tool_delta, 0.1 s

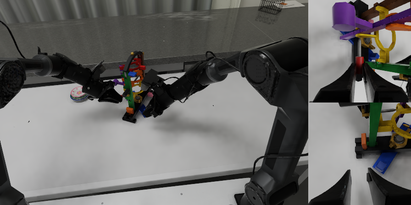R -40 512 487, -64 76 9, 31 14 94, 22. L -152 510 551, 70 70 15, 71 -65 -28, 11. Camera 582, -3 70 72, 100 4 0

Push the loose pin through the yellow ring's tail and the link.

R500500500500500500499 L508501500500501500489
